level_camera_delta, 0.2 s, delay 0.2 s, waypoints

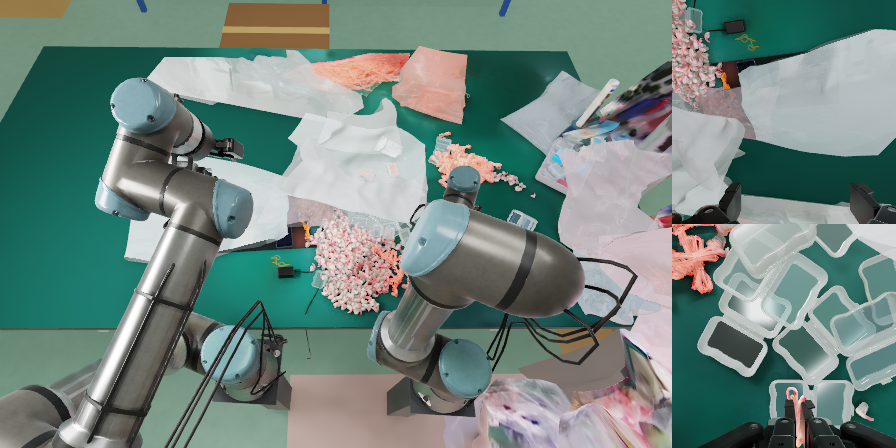R 369 1048 533, 16 99 -5, 28 0 96, 8. L -253 658 541, 2 89 45, -100 0 5, 87. Camera 1078, 1 87 49, 100 -2 0

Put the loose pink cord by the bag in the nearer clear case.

R500503500500501500514 L500500500500500500501
